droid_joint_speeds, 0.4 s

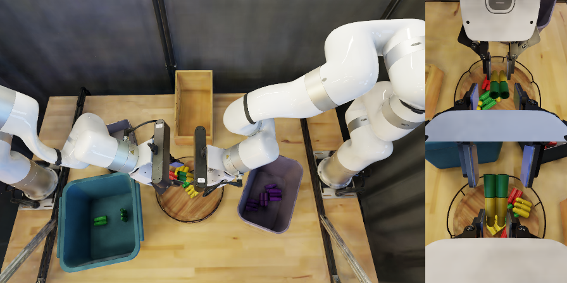R joints 179 -1 -183 43 -101 -3 97, -50 -34 160, 0 64 -77, 100 0 0, 28. L joints 9 -4 -8 34 43 -3 -43, -45 15 191, 0 -65 -76, -100 0 0, 53. Camera -320 -88 991, 43 0 -90, -4 -100 -1

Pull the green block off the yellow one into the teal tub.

[0.00, 0.00, 0.00, 0.00, 0.00, 0.00, 0.00, 1.00, 0.11, 0.05, -0.08, 0.07, 0.28, 0.03, -0.26, 1.00]
